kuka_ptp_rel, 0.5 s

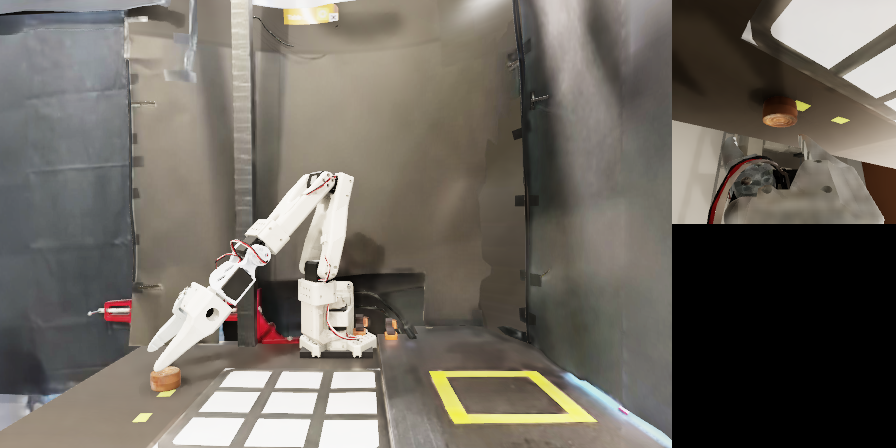R joints 54 -16 60 2 -88, 132 -193 36, 39 -56 -73, 81 59 -1, 55. Camera 616 35 193, -100 -6 -2, -6 100 -2

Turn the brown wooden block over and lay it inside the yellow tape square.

PTP_REL {A1 -0.13, A2 12.94, A3 13.84, A4 -47.24, A5 0.33}
GRIP(56.1)
